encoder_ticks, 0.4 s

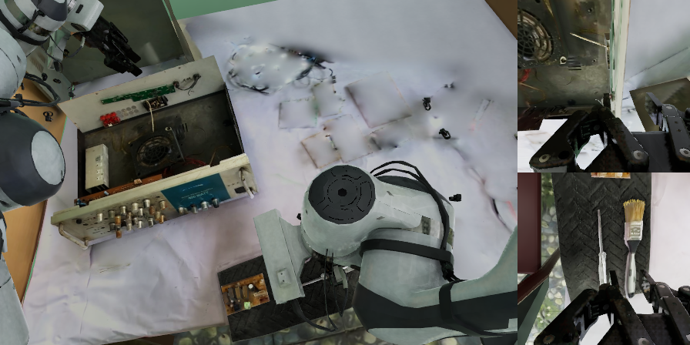R joints 53 -6 5 -156 -10 155 146, 237 -26 118, 14 5 -99, 98 14 14, 32. L joints 1 50 2 -59 -23 108 91, 779 341 182, 4 -34 -94, 99 13 -1, 47. Camera 10 8 834, 51 8 -85, -12 -98 -16
2646,1976,2108,277,1931,3814,3713,32,2065,2612,2075,1376,1783,3273,3082,47

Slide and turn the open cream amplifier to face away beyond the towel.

2652,2022,2098,450,2021,3692,3628,41,2065,2612,2075,1376,1783,3273,3082,47
